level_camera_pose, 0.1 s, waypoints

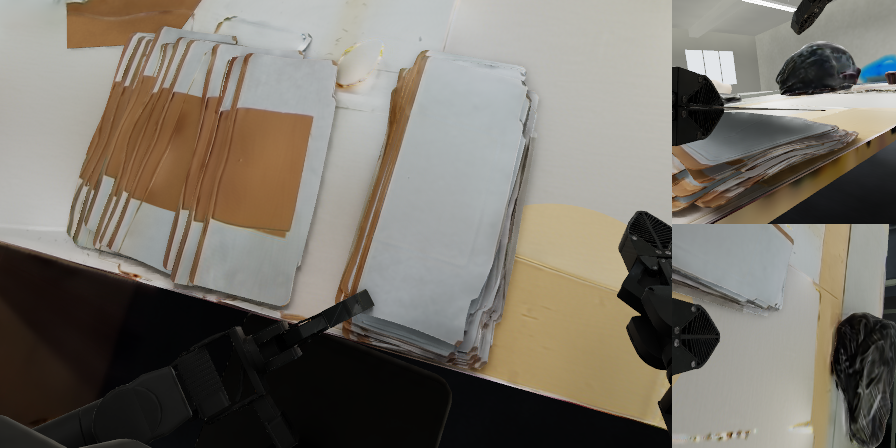R 246 512 109, 8 60 80, 100 -1 -10, 0. L -66 650 46, 88 14 45, -17 98 3, 2. Camera 719, -15 96 24, 99 16 0
R562628277508560580600499490000 L483663262588514545483598503002

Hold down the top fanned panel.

R561628277507560580600499491000 L484663262586526543474596493023
